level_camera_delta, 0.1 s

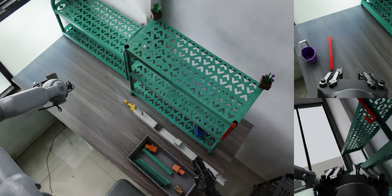R 198 1093 240, -44 -45 78, 73 33 60, 24. L -420 1213 647, -18 82 54, 92 -5 39, 34. Camera 1320, 0 90 43, 100 0 0

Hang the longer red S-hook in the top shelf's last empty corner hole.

R500500500 L469513517497495502501
